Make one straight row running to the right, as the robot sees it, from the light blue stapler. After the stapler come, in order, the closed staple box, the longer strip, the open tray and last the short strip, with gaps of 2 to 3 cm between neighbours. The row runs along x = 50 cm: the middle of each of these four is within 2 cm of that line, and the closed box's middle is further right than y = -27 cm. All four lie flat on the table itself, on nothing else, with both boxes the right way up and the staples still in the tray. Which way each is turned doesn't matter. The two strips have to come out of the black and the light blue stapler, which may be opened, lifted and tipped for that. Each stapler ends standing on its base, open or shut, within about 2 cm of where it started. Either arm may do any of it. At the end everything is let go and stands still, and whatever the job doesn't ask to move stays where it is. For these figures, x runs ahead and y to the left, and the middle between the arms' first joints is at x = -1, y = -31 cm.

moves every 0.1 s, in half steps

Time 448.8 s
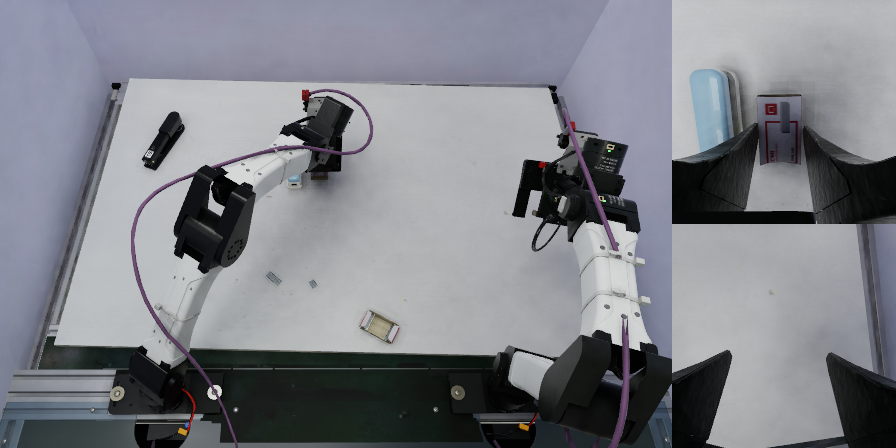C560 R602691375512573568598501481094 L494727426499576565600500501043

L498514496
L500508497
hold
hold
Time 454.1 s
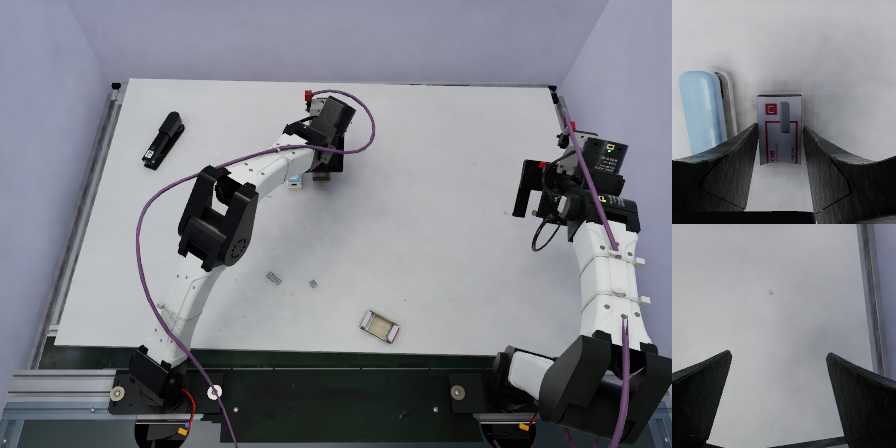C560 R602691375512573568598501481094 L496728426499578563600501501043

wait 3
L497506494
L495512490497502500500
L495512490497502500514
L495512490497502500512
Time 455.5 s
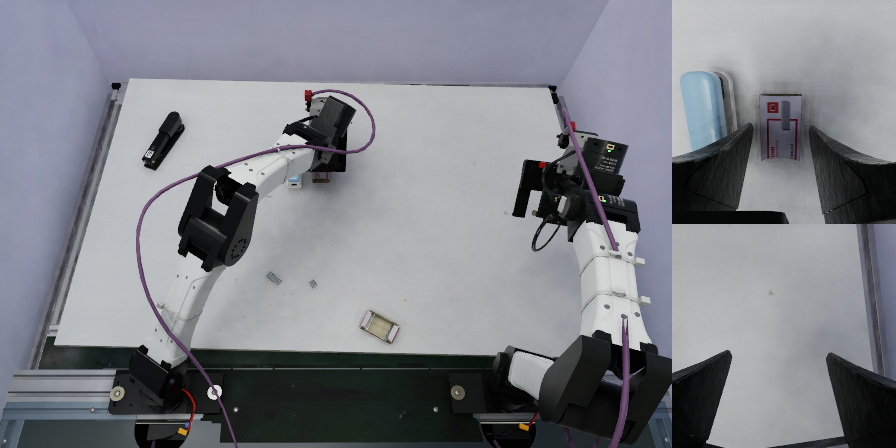C560 R602691375512573568598501481094 L495728427499577564600501501055

L506354500523502483500
L497352473525494482500
L486372444520484481500
L473424416512476484500
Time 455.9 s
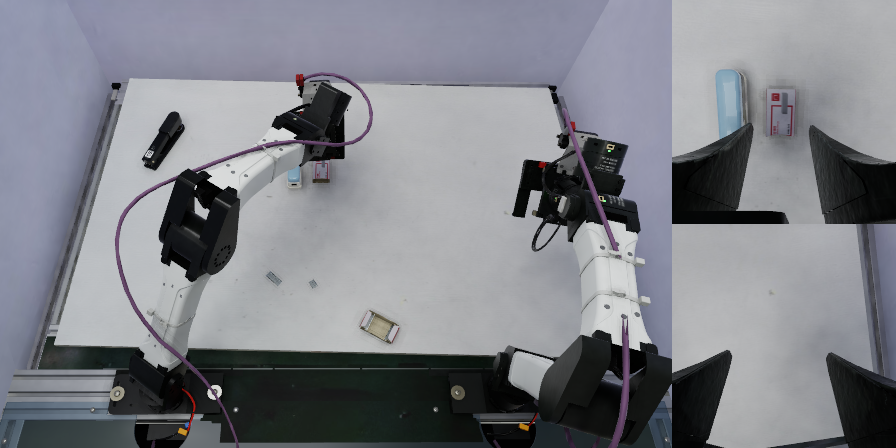C560 R602691375512573568598501481094 L495711423501571570600494504055

L473466408506470487500
L468492410504466487500
L473494435504472490500
L470490435505470488500
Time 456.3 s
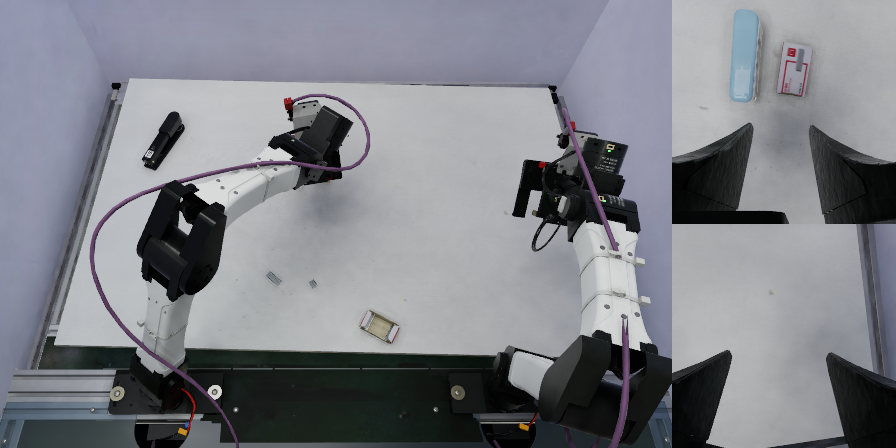C560 R602691375512573568598501481094 L492712409495573568598492516055

L468482431506468487500
L459486414504464487500
L464482432505470488500
L465486428504470490500
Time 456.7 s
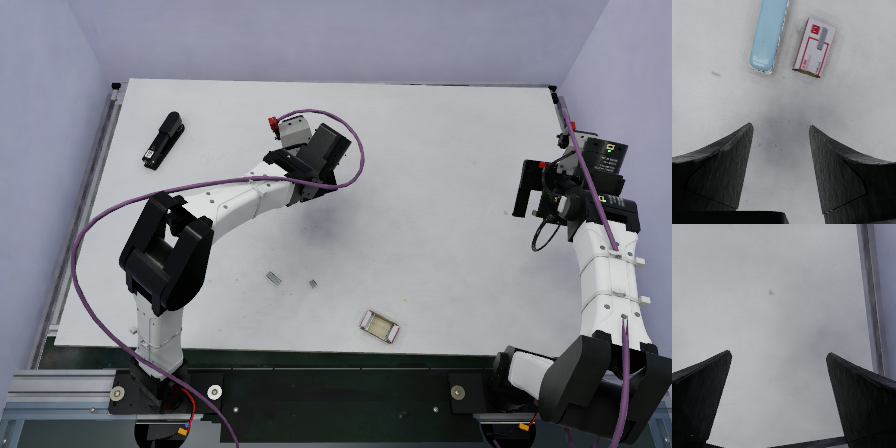C560 R602691375512573568598501481094 L489712401489573568595487529055

L459496420502468491500
L451508402498466493500
L453504417498470496500
L456500420500470494500
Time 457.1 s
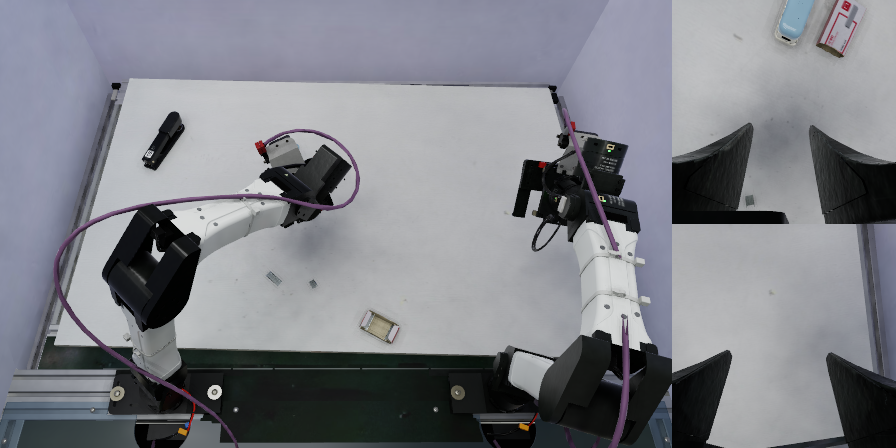C560 R602691375512573568598501481094 L486713389483573566589483541055

L453502417500468494500
L444512401497464494500
L446508416497470497500
L447508415497468497500
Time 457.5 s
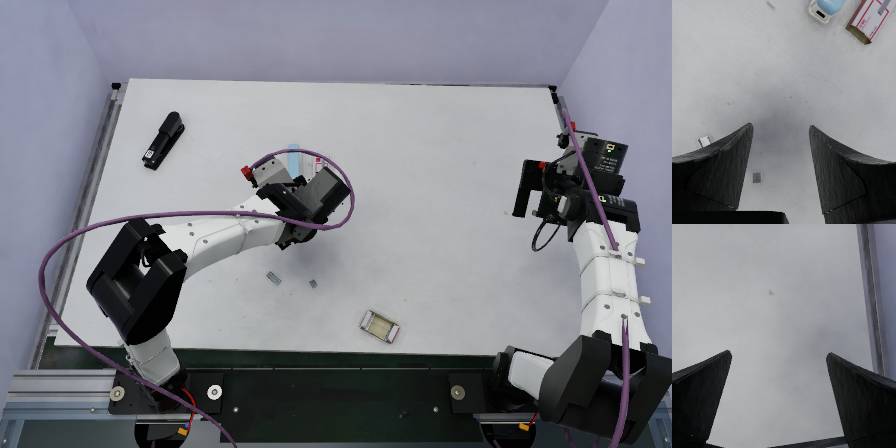C560 R602691375512573568598501481094 L483714378478575563582480553055

L447510415497468497500
L443516408496468499500
L442514415494470500500
L447518431493474505500
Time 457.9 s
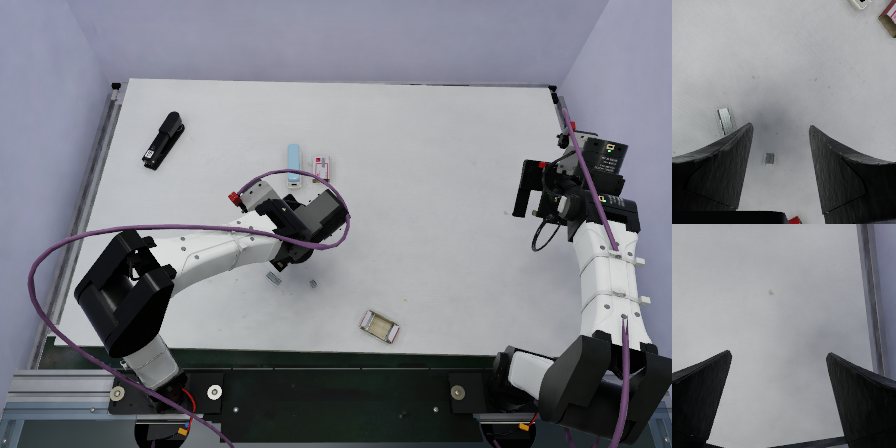C560 R602691375512573568598501481094 L480715368474576559575478562055

L449522446493478507500
L451528453492484512500
L450528457494488513500
L454526461492490515500
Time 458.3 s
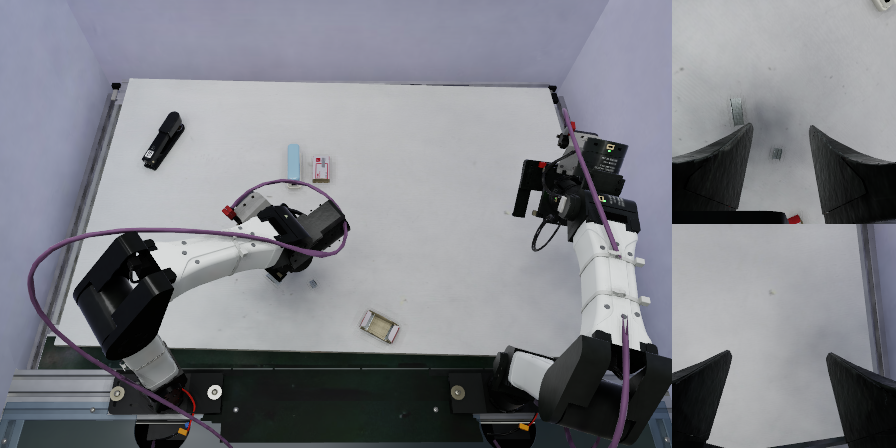C560 R602691375512573568598501481094 L478717364470578555569477569055

L457526464492492515500
L459524465492492515500
L457528467491494516500
L456530465491494516500
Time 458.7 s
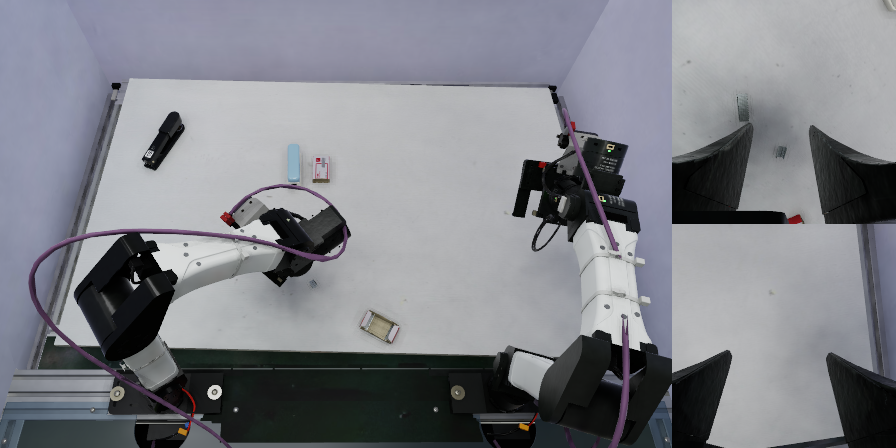C560 R602691375512573568598501481094 L478718362469578554567478571055

L456528468491496516500
L458526472491498516500
L460522475491498516500
L462522476491498516500
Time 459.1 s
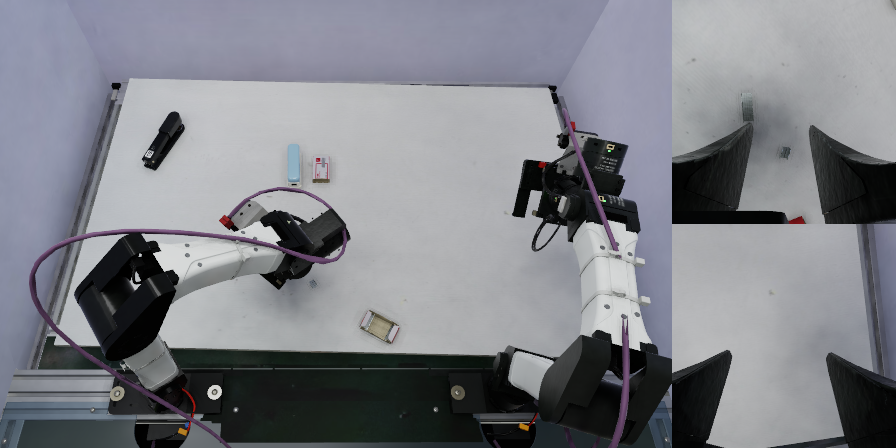C560 R602691375512573568598501481094 L477719361468578553566478572055

L462522476491498516500
L463520478492500515500
L463518478492500515500
L465516479492500515500
L465516479492500515500
L465516479492500515500
L465516479494500513500
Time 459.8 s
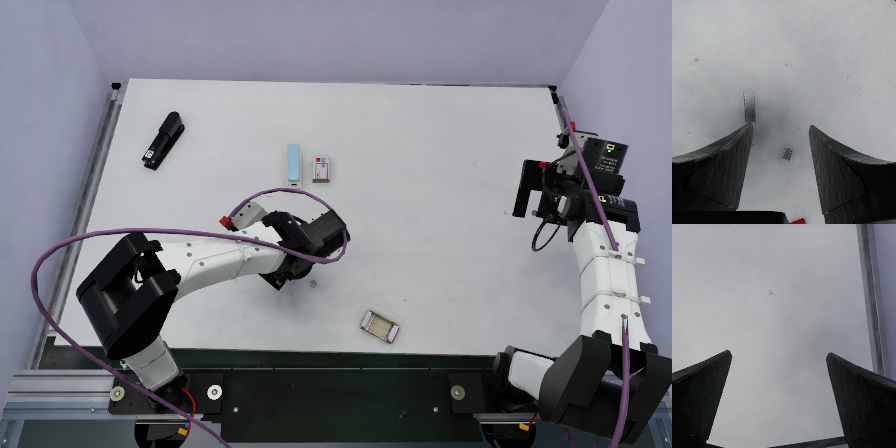C560 R602691375512573568598501481094 L477719361467578553566479572055

L465516479494500513500
L466516480494500513500
L472512486495500512500
L474510487496500510500
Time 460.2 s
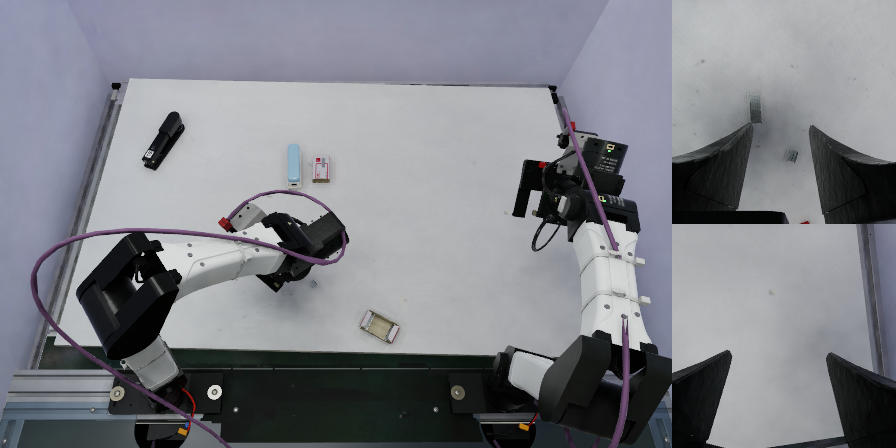C560 R602691375512573568598501481094 L475720360465578552566481573055

L474510487496500510500
L474510487496500510500
L475510486496500510500
L475510486496500510500
L477508487496500510500
L481506491497500506500
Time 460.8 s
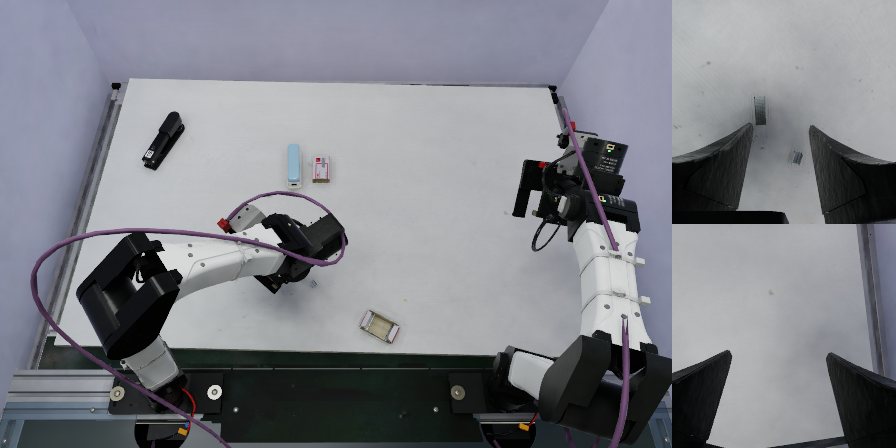C560 R602691375512573568598501481094 L474721359464578551566483573055

L483506492497500506500
L484506491497500506500
L485504492497502506500
L485504492
L481522491493500510500
L478538488492498515500
L474550487490498518500
L477548487490498518500
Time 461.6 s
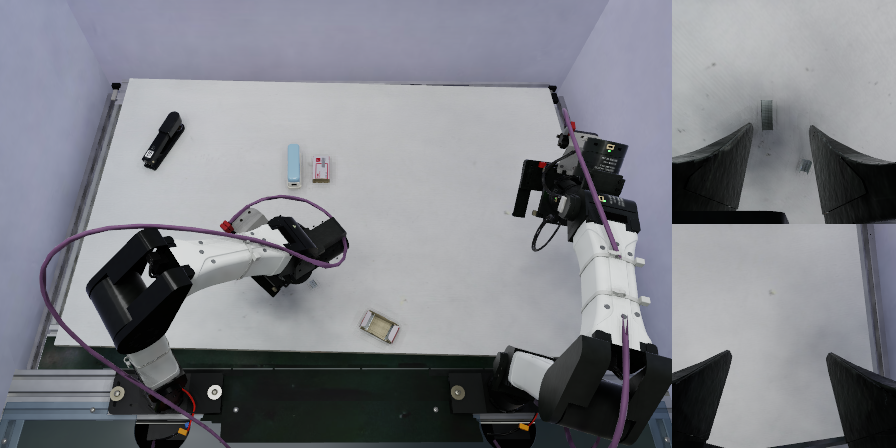C560 R602691375512573568598501481094 L473725358460578548567489573055

L477538490491498513500
L483528492493500510500
L484524494495500509500
L484526491493500510500
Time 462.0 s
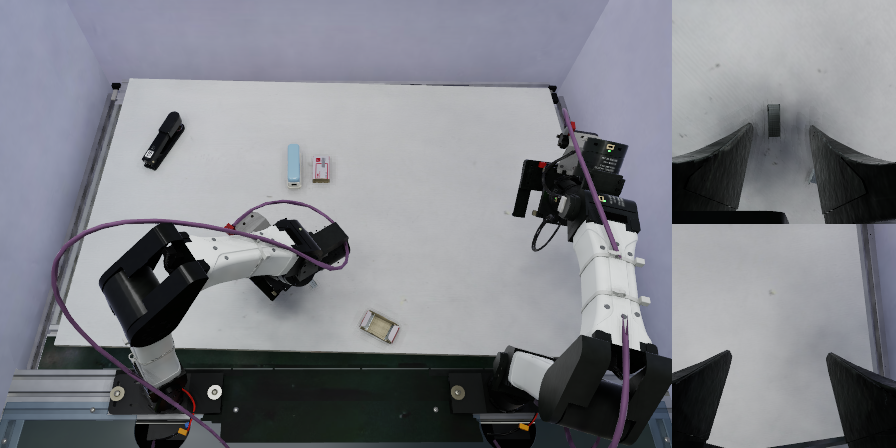C560 R602691375512573568598501481094 L472729357457578546567494574055

L482526490493500510500
L482526490493500510500
L484522491493500510500
L485518492495500509500
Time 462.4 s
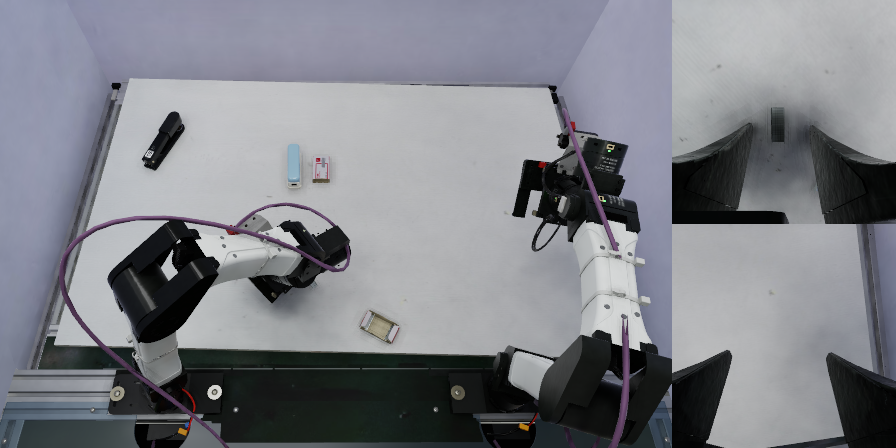C560 R602691375512573568598501481094 L471731357454577544567497574055

L485516492496500507500
L487516491495500506500
L487516491495500506500
L490516491496500504500
L490516491496500504500
L488516489493500505500
L488516492494498503500
L488516489494498503500
L488516489494498503500
L490516491494498503500
L490516491494498503500
L488516489494498503500
L487516491494498503494
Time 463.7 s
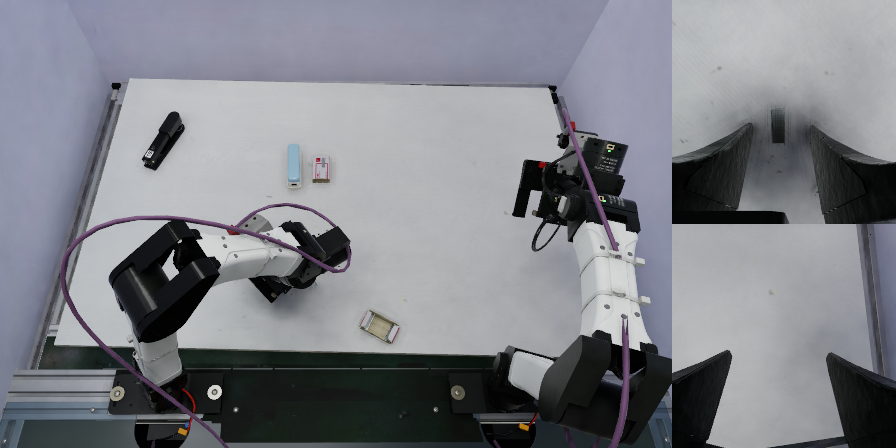C560 R602691375512573568598501481094 L471731357454576545568498574054

L488516489494498503494
L490516491494498503488
L490514491494498503488
L491514492494498503488
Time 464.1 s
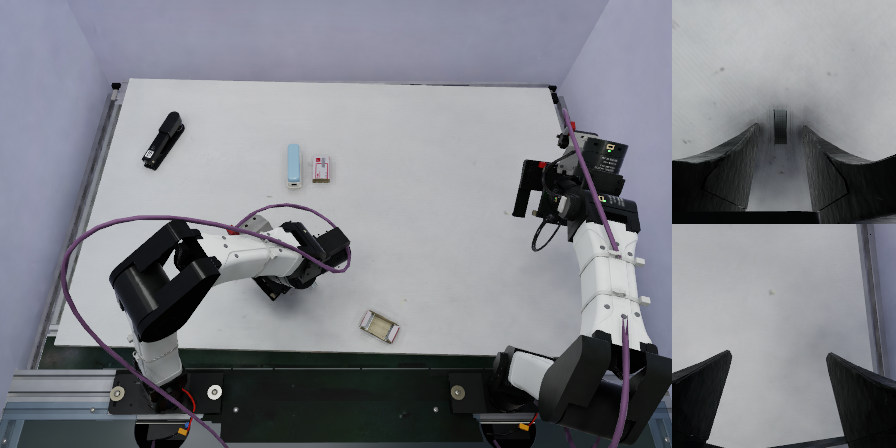C560 R602691375512573568598501481094 L470731357453576545568499574042

L493514493496498502488
L493514493496498502488
L494514495497498500488
L495514493497498500488
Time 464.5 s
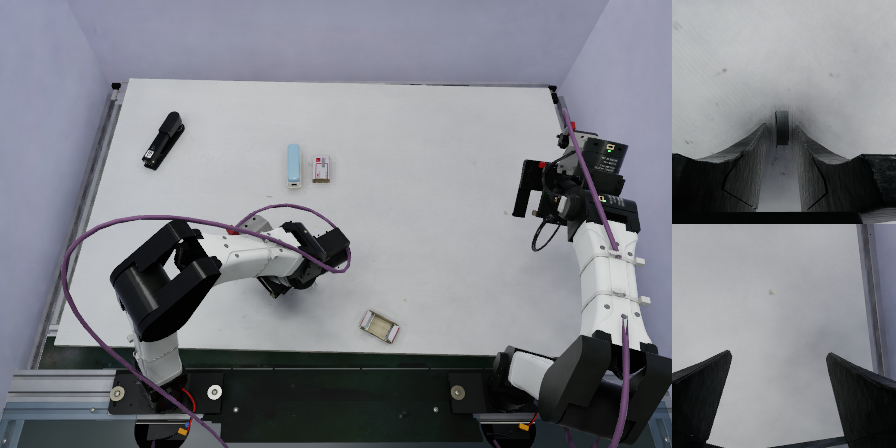C560 R602691375512573568598501481094 L470731357452576545568500574024

L497514494496498499488
L495514493496498499488
L495514493496500499491
L495514493496500499492
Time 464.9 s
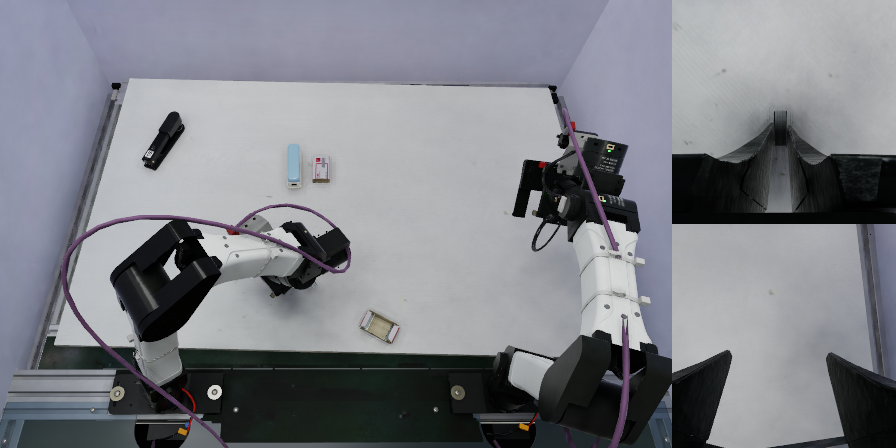C560 R602691375512573568598501481094 L470731357452575545568499574012

L495514493496498499493
L495514493496498499495
L495514493496498499495
L506478500504500487504
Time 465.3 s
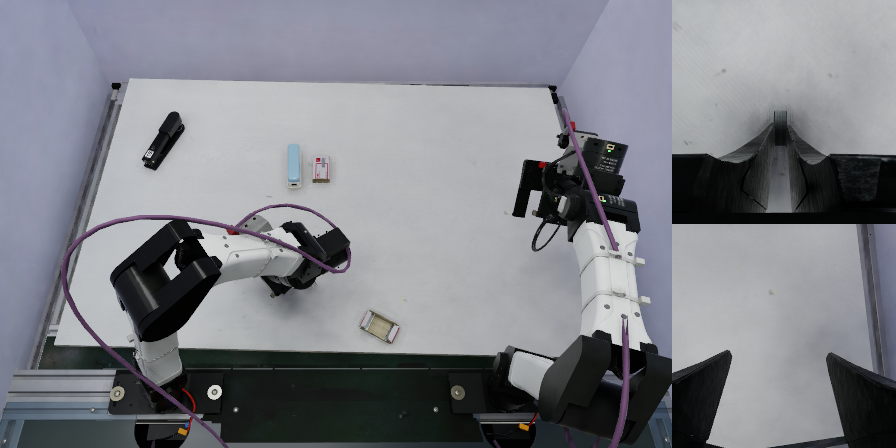C560 R602691375512573568598501481094 L470731357452575545568499574012

L516444506514500475500
L531422531517508472500
L544406556517516472500
L551428575512524484500
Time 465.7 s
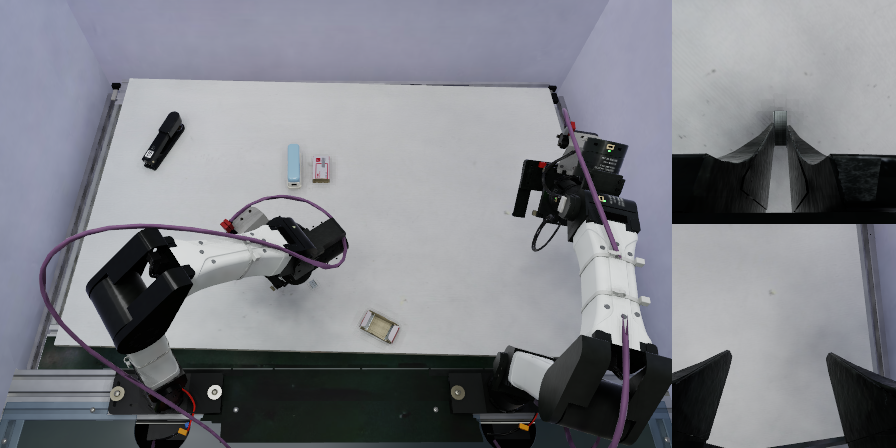C560 R602691375512573568598501481094 L472724359460576551568488572012

L556450591507530493500
L559466593504534498500
L559480593502536504500
L557484595502538504500
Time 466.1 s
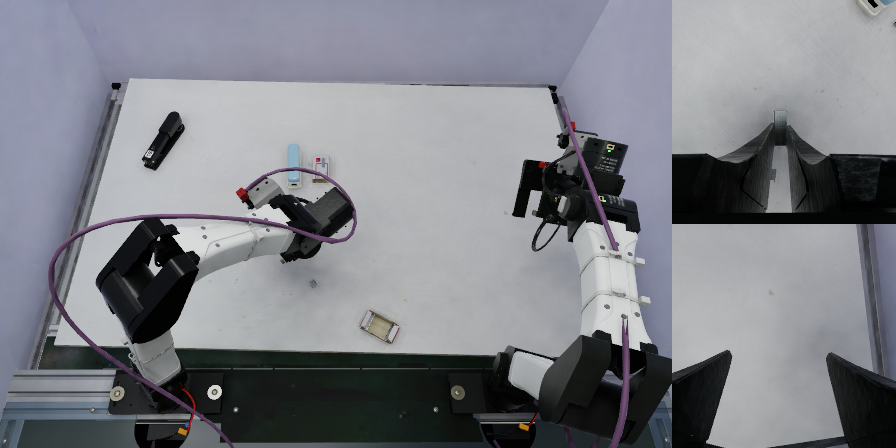C560 R602691375512573568598501481094 L479719371467576557576486563012

L559480596503538503500
L562476599501538501500
L565474599503538500500
L566476600503540500500
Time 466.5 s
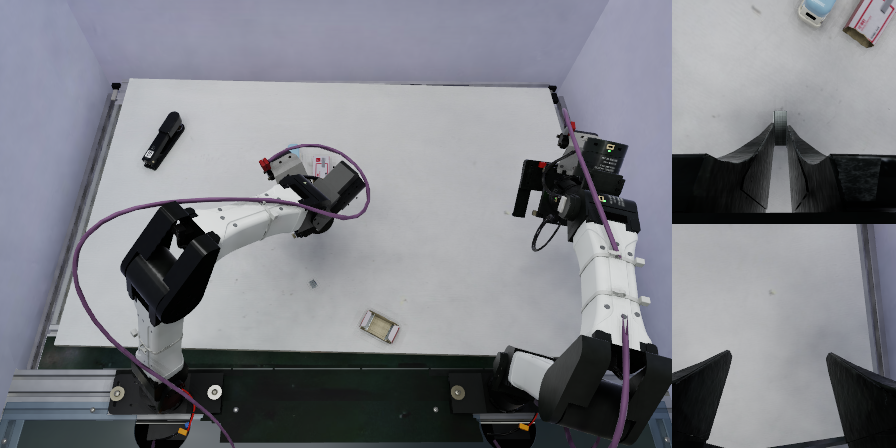C560 R602691375512573568598501481094 L487719386474575561586489550012

L563476597504540501500
L562476599504540501500
L563474600504540501500
L563472600506540500500
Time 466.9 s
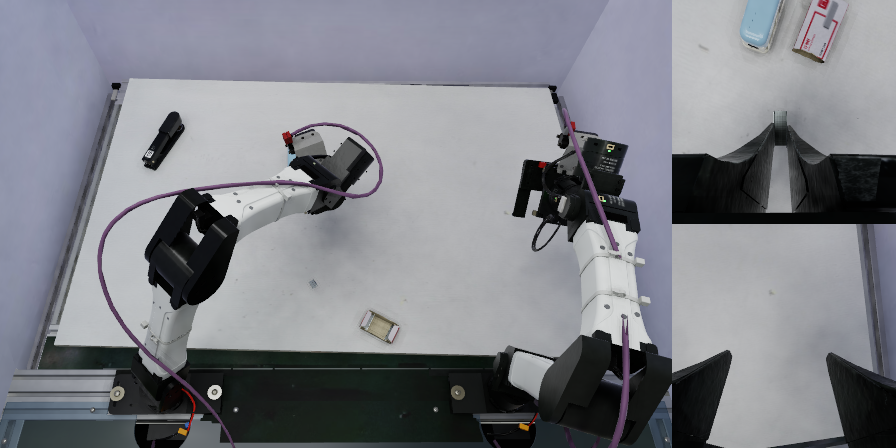C560 R602691375512573568598501481094 L495718399482574565593492535012

L563472600506540500500
L562472599506540500500
L562476599506538500500
L556478593506538500500
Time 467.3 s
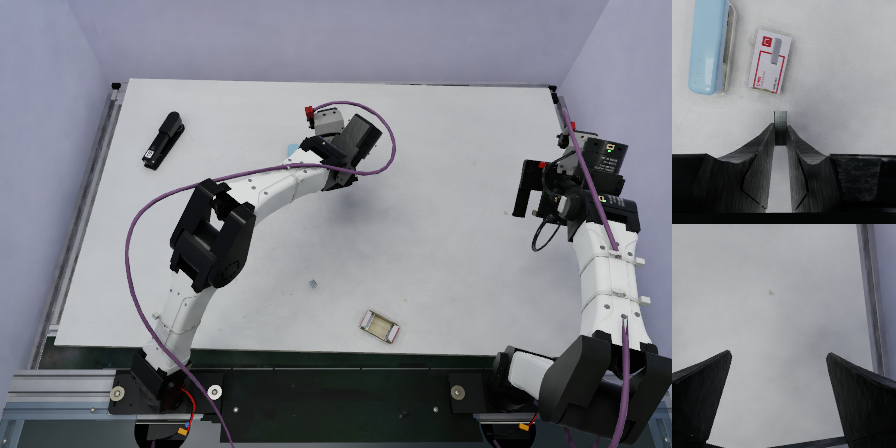C560 R602691375512573568598501481094 L502718410489573567597494522012

L548480581506534500500
L540482566504530501500
L528478547503524500500
L523486534500520500500
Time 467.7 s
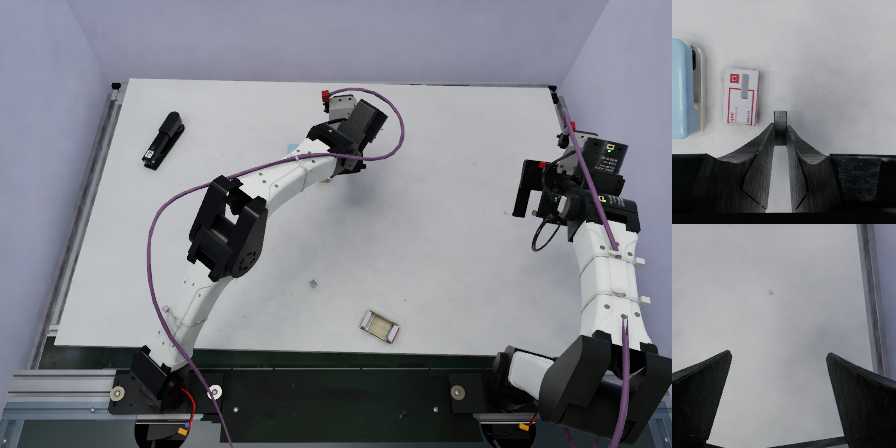C560 R602691375512573568598501481094 L508719421496572569599496510012

L514494526500516500500
L514500526499512499500
L511502523499510499500
L511500523500510497500
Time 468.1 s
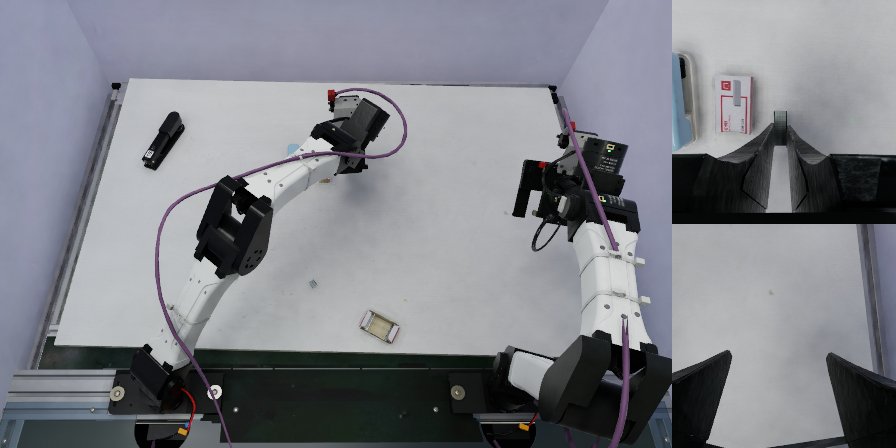C560 R602691375512573568598501481094 L509722422497574567600499506012

L511494523501510496500
L510490525503510497500
L513488528504508496500
L510486525504508496500
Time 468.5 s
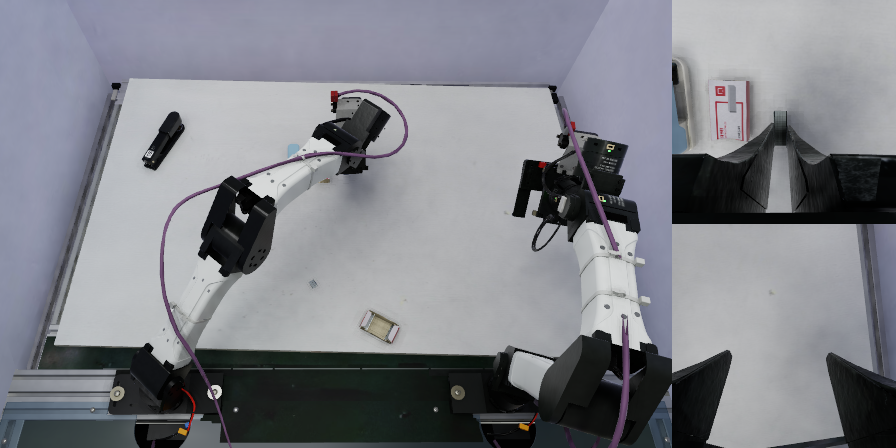C560 R602691375512573568598501481094 L510724424498575566600500503012

L508482521503506494500
L507480517503506494500
L508474518504506493500
L508476518504504493500
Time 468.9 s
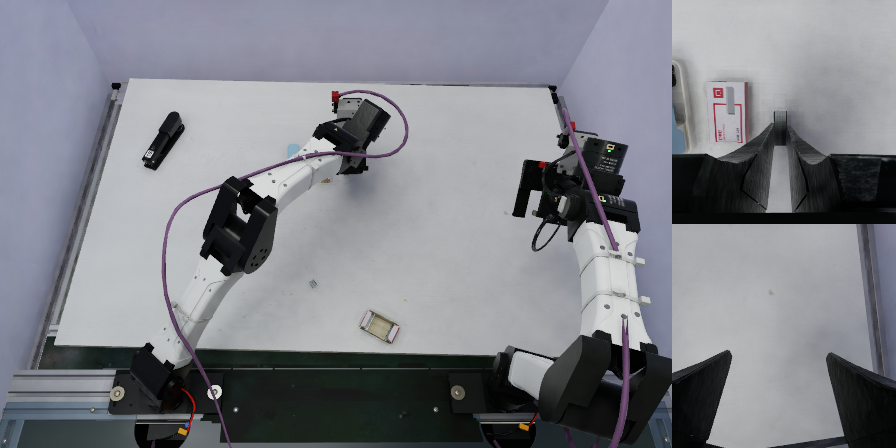C560 R602691375512573568598501481094 L510725424498575566600501503012

L507476517504504493500
L508476518504504493500
L507476517504504493500
L508476518504504493500
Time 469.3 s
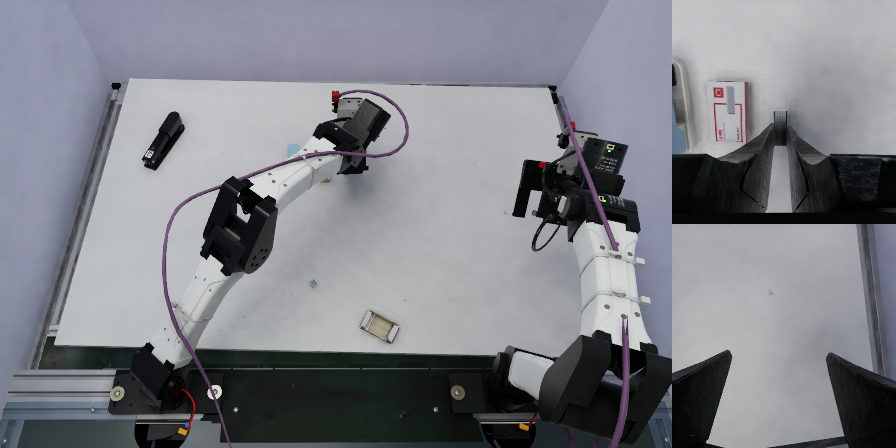C560 R602691375512573568598501481094 L510725424498576565600501503012

L508476518505504491500
L508476518507504493500
L508478518507504493500
L508478518507504493500
L508478518507504493500
L508478518507504493500
L508478518507504493500
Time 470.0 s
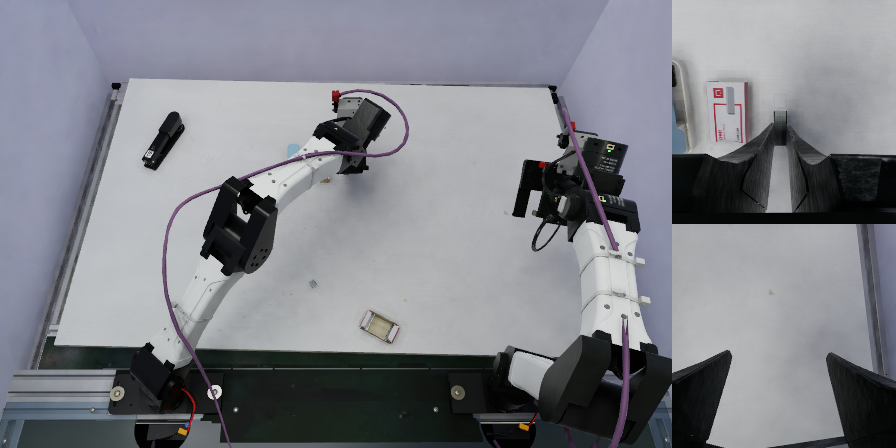C560 R602691375512573568598501481094 L510725424498575566600501502012

L507478517504504493500
L506480514504504493500
L505482510504502496500
L507482507504502496500
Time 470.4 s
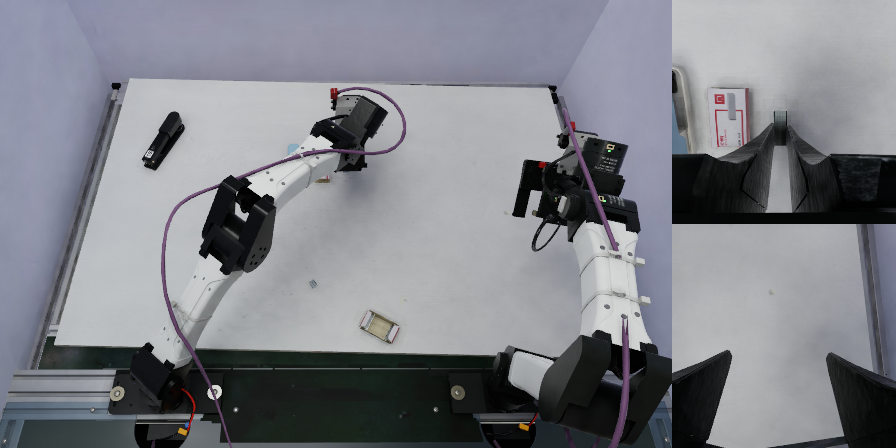C560 R602691375512573568598501481094 L510724425500575566600499501012

L509482505
L509482505
L507482504
L507482504
L507482504
L503496503501500499500
L499508501500500500500
L496516502
L494516500
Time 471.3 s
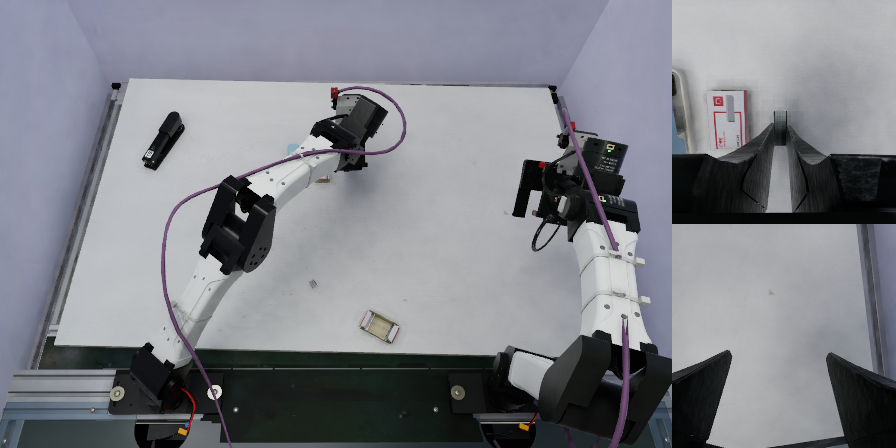C560 R602691375512573568598501481094 L510724426500575566600499501012

L491524498496500502500
L488526495494500503500
L488526495494500503500
L490532493493500505500
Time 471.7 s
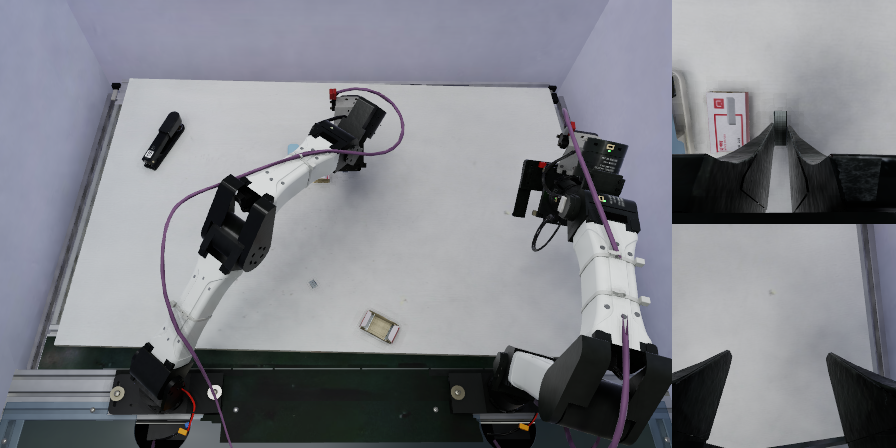C560 R602691375512573568598501481094 L509725426500575566600499501012

L488536492493500505500
L487540491492500506500
L488540489492500506500
L490538491493500505500
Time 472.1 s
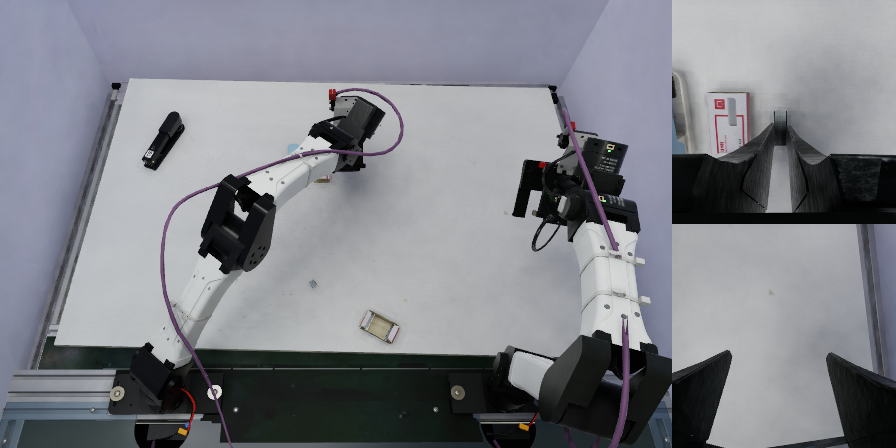C560 R602691375512573568598501481094 L509726426500575566600499501012

L490536491493500505500
L490534491493500505500
L491530492493500505500
L491528492494500503500
L493528493494500503500
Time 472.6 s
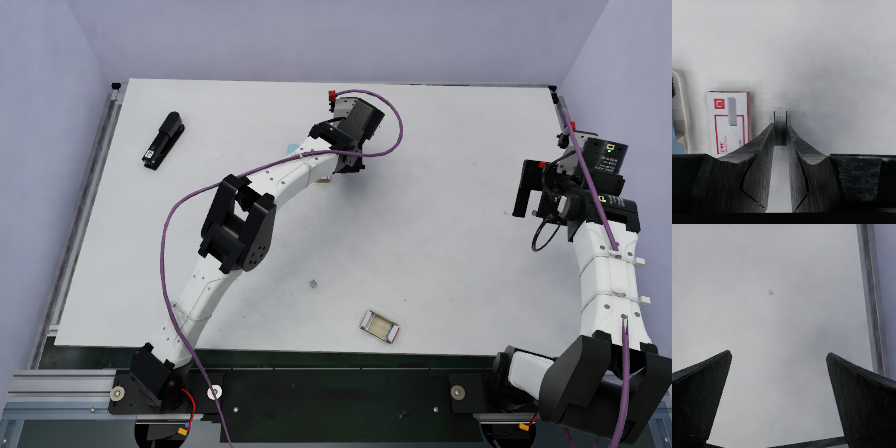C560 R602691375512573568598501481094 L509727426500575566600499501012

L491528492494500503500
L494526492494500503500
L494526492494500503500
L494526492493500505500
L494526492494500503500
L494526492494500503500
L494524492494500503500
L494524492494500503500
L494524492494500503500
L493524493494500503500
L494524492494500503500
L493524493494500503500
L493524493496500504500
L493524493496500504500
L493524493496500504500
L493522493496500504500
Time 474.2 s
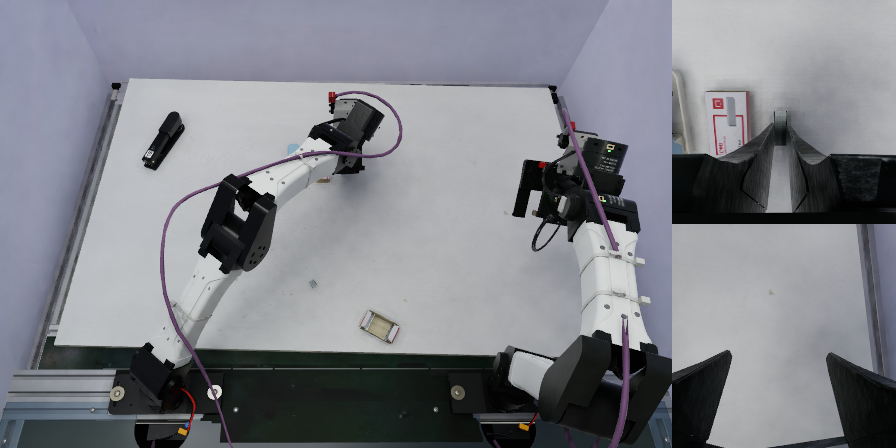C560 R602691375512573568598501481094 L508728426500576565600499501012

L493522493496500504500
L494520495
L496516496
L496516496
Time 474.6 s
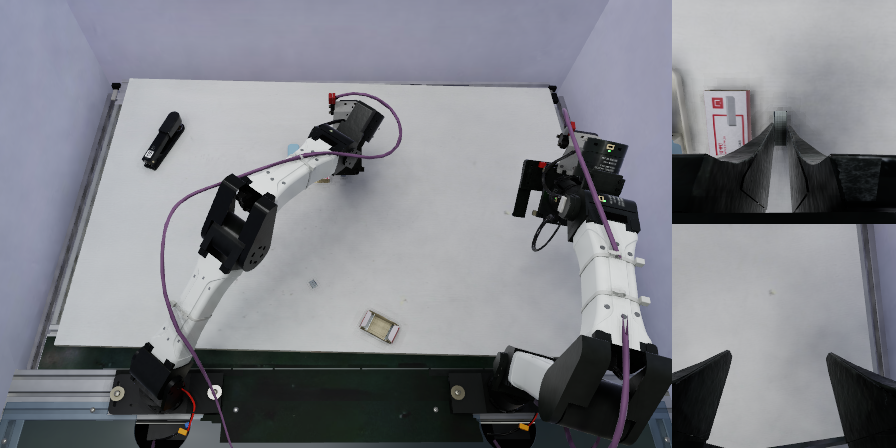C560 R602691375512573568598501481094 L508729426499576565600500501012

L496514496
L496512496
L496512496
L497518494
L500522492494500503500
L500524492494500503500
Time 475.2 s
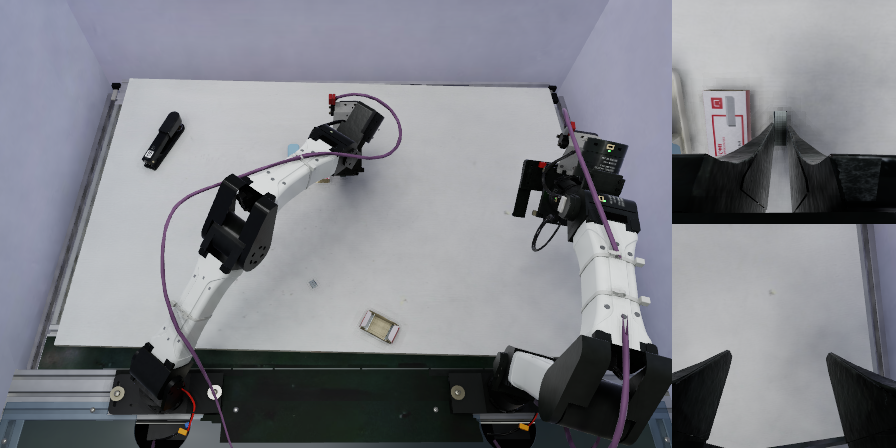C560 R602691375512573568598501481094 L508729425499576565600500501012

L500522492
L501516493
L501508493
L501506493
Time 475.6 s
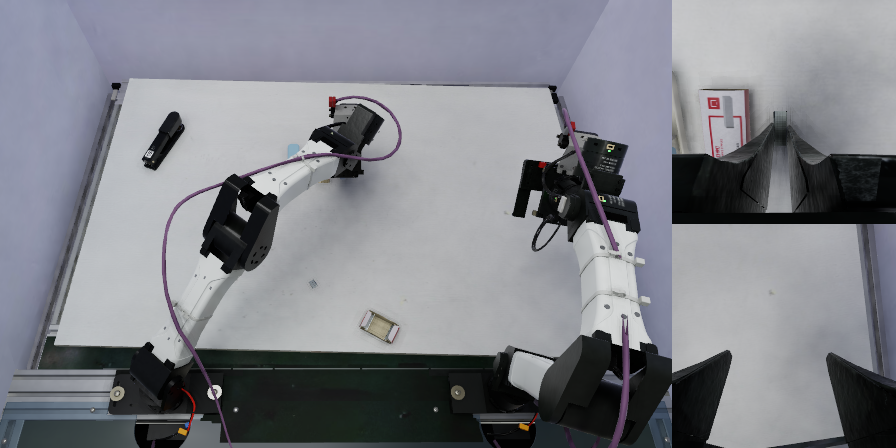C560 R602691375512573568598501481094 L508731425499577564600501501012

L500506494
L501506493
L501506493
L501506493
L501506493
L501506493
L501506493
L501506493
L501506493
L501506493
L500506494
L500506494
L500506494
L500506494
L500506494
L500506494
L500506494
L500506494
L501504496
L501504496
L501504496
R470506503500490500489 L500506494
R439514507500480500489 L497508494
R416520510500470500491 L495510493
R435520506500478500500 L495510493499500501516
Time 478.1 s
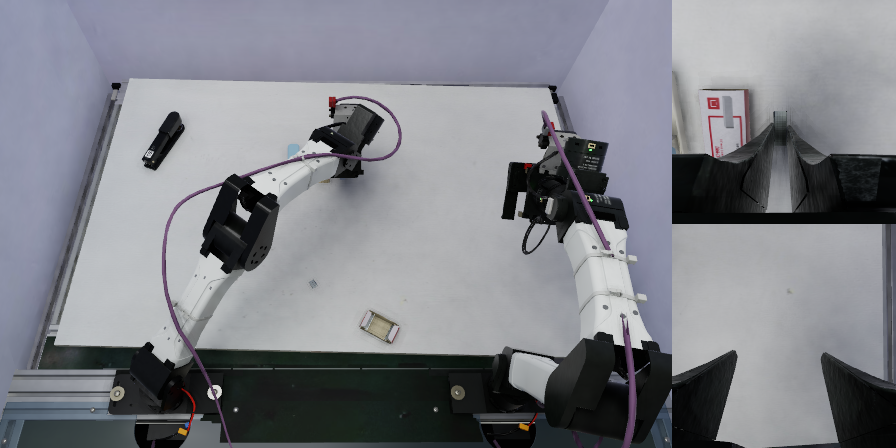C560 R593693376505574567600501492084 L508731425499577564600501501013

R469510502501490499500 L494510492499500501516
R494500503 L492510490497502503514
L494510489
L495510488494502503500
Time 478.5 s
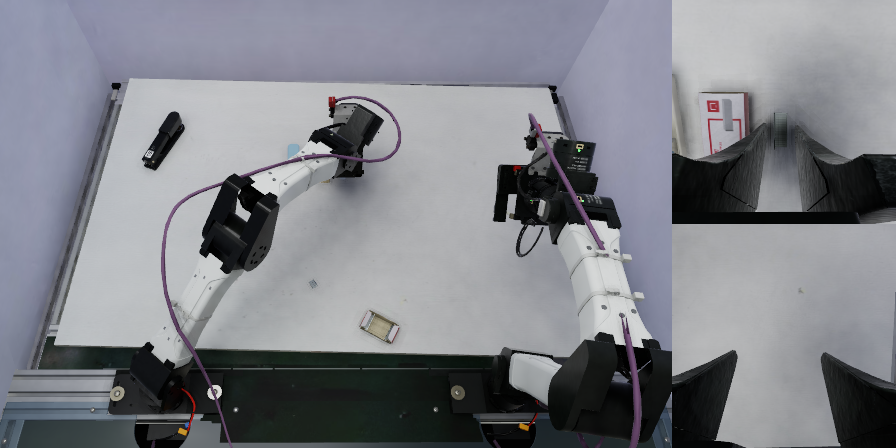C560 R591694376503574567600501495084 L508731426499576565600500501027

L494510486494502503500
L494510486494502503500
R470508500503490500500 L497484489497502500500
R440516497503480500500 L497458492503502497500
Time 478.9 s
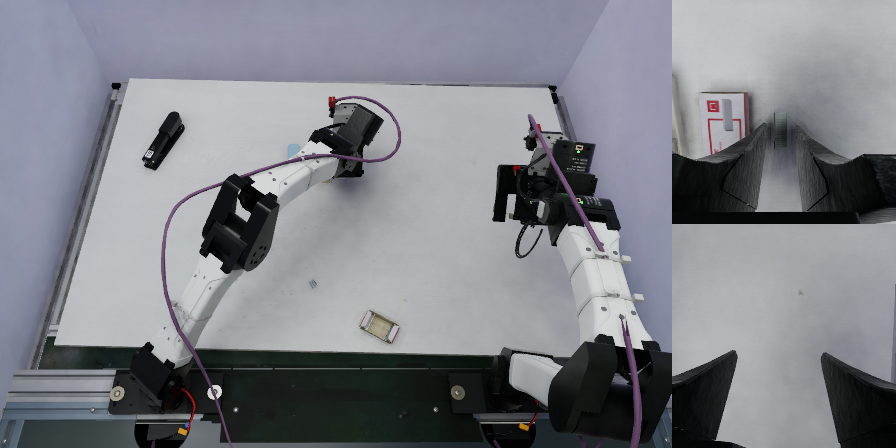C560 R591694376503573568600500495084 L508731426499576565600500501027

R416522497500470500500 L498434493505502494500
R408522495500468500500 L501410496510502492500
R411520495500468500500 L506384500514502488500
R413520492501470501500 L509364505519502485500
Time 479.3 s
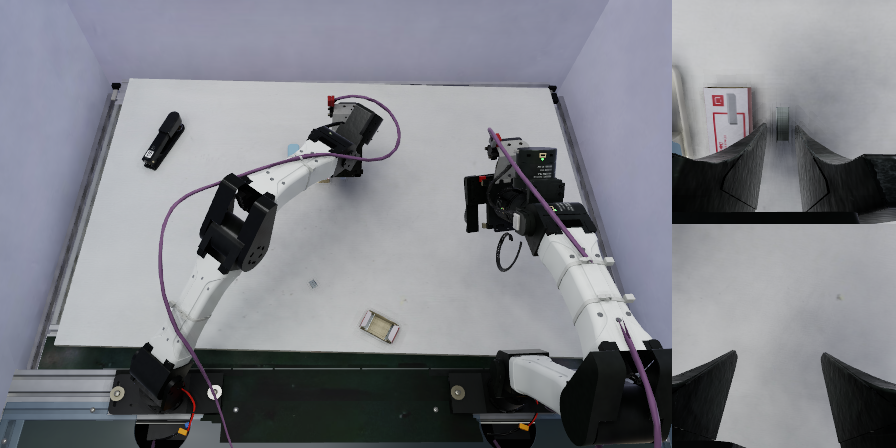C560 R575698375490574567599500515084 L508728425500576565600500501027

R413520486501470501500 L485366492518502486540
R414520482501470501500 L461380478515500489540
R415520477501470501500 L442400466511500491540
R418520475501470501500 L433410469512500492529
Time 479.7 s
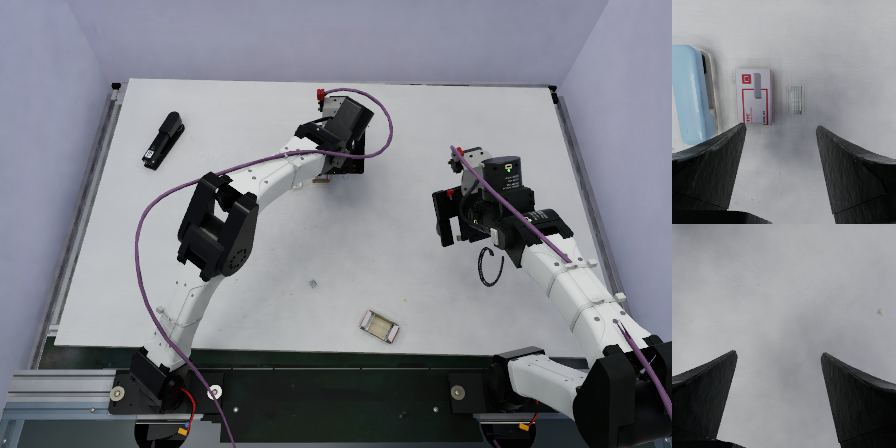C560 R563701372479574565595500531084 L503720420501575566600498500069

R420520469501470501500 L429416474512500492525
R422520467500470500500 L428422473512502492513
R445514477501480501500 L454428485512502492500
R448514474501480501500 L455430484512502492500
